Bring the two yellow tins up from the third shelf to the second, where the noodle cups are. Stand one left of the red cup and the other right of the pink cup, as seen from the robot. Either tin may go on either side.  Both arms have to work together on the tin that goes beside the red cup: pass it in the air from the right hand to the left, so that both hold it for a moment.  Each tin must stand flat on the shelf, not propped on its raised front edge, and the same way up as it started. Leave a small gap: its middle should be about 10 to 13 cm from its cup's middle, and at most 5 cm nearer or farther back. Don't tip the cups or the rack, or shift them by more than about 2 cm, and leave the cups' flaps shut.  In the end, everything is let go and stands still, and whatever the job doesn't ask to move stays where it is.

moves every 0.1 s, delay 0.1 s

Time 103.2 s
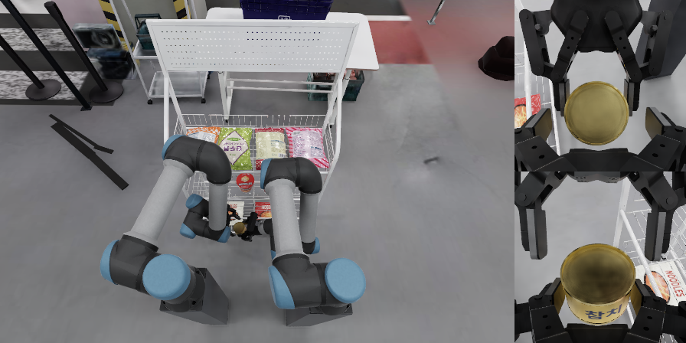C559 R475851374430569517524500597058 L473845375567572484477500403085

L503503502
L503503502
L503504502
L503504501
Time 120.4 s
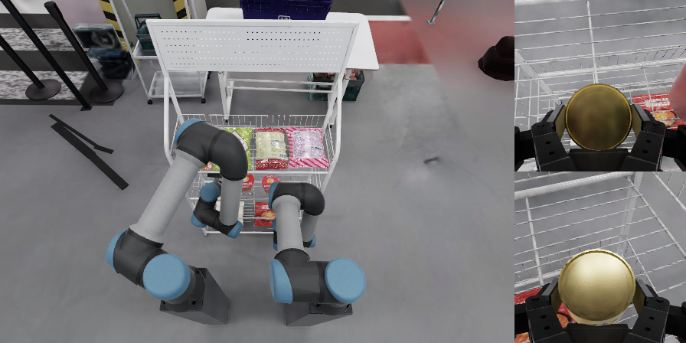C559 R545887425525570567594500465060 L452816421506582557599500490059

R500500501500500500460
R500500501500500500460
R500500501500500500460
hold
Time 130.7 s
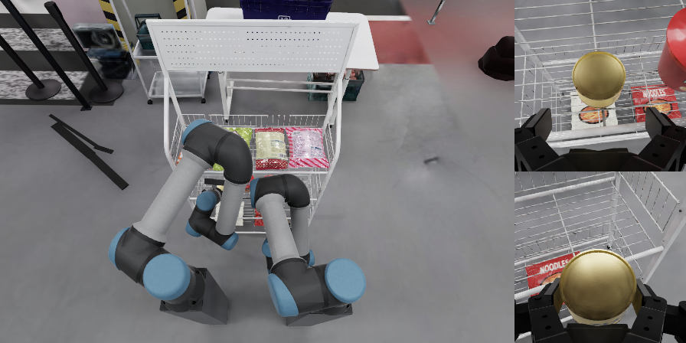C559 R532857386526570567593500463059 L451810409506582557600500490085

R498474496500498500490
R499474498
R499473498
R500473499
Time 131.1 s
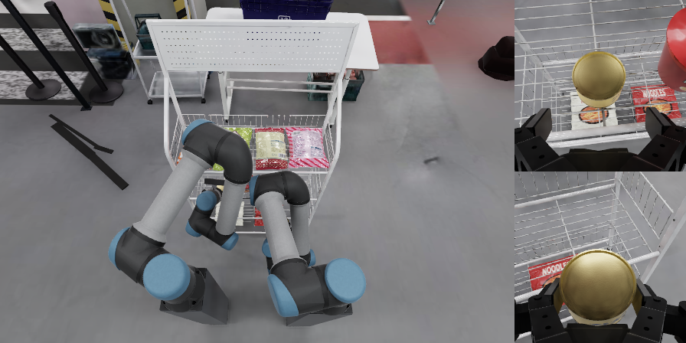C559 R532852384526570567593500464059 L451810409506582557600500490085

R500474499
R501474501501499500490
R501475502
R501474503501498500490
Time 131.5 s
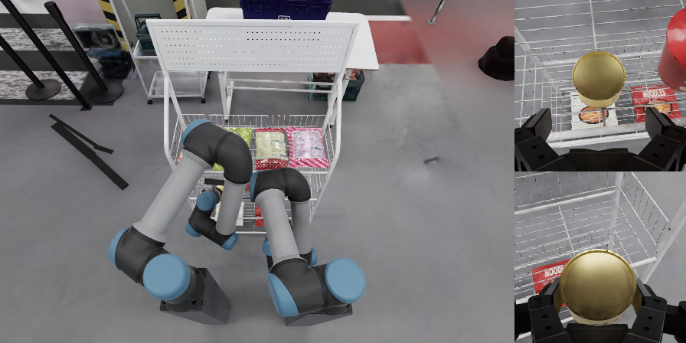C559 R532846384525570567594500465059 L451810409506582557600500490085

R502474504
R502474504
R502474504
R502474504500498500490
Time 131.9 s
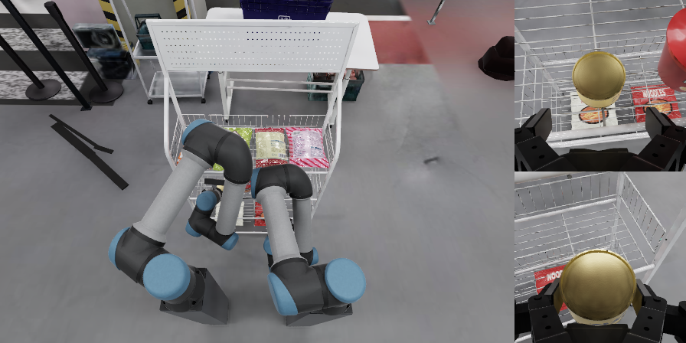C559 R532840385524569568594500466059 L451810409506582557600500490085

R502475504
R502475505
R502475505
R503474506500498500490
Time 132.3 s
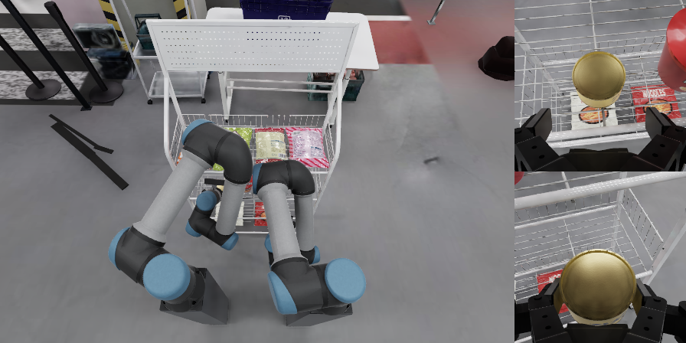C559 R533834386523570568595500468059 L451810409506582557600500490085

R503474506
R503474506
R503474506500498500490
R503474506
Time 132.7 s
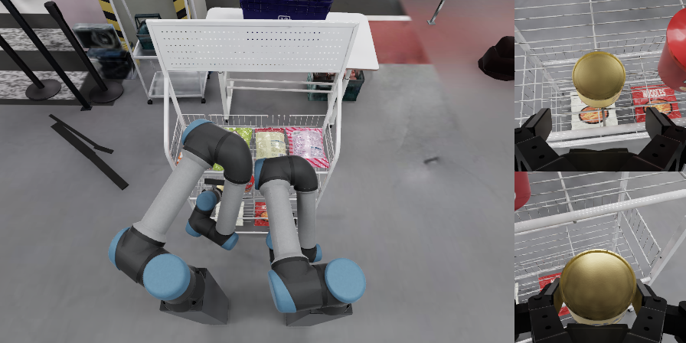C559 R533828387522570568595500469059 L451810409506582557600500490085

R503475506500498500490
R503476507500497500490
R504477509501496500490
R505477510501495500490
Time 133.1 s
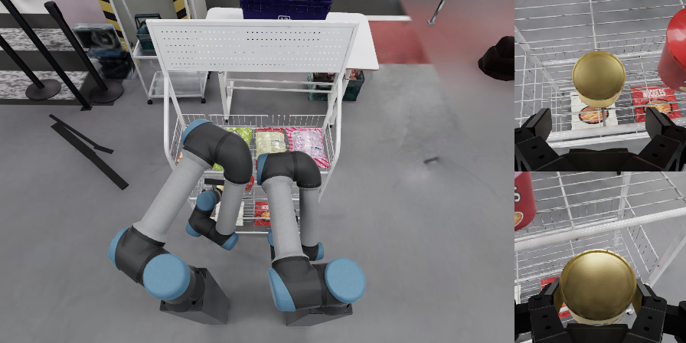C559 R534823389521570568596500471059 L451810409506582557600500490085

R505478511501495500490
R506479513500495500490
R507481515500494500490
R508483517500493500490
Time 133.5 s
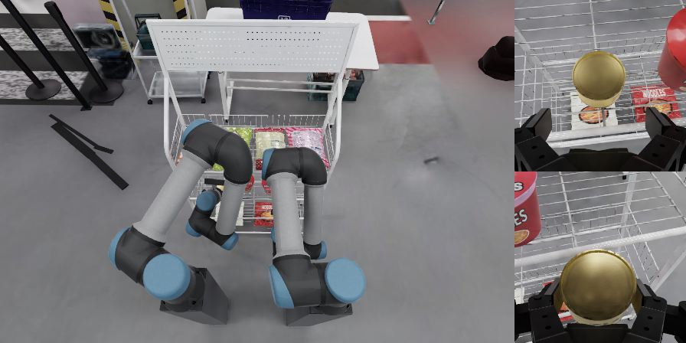C559 R535818391518570569597500475059 L451810409506582557600500490085

R508484517500493500490
R509487518500492500490
R509490518500492500490
R509492517500493500490
